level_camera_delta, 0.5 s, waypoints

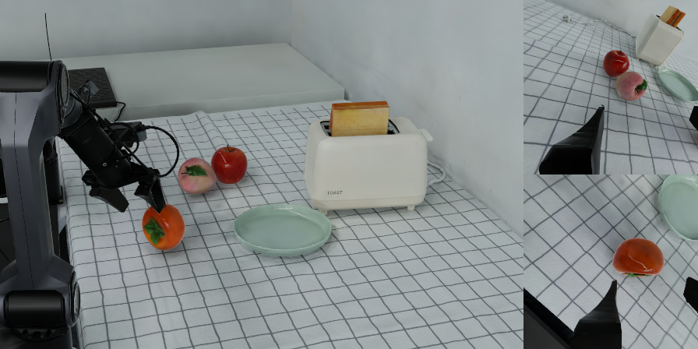R -208 574 1184, 42 85 31, 85 -24 -47, 77. L -278 561 1448, 90 41 13, 28 -34 -90, 100. Camera 679, 0 40 92, 100 0 0

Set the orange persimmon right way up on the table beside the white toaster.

R500503496465417463505
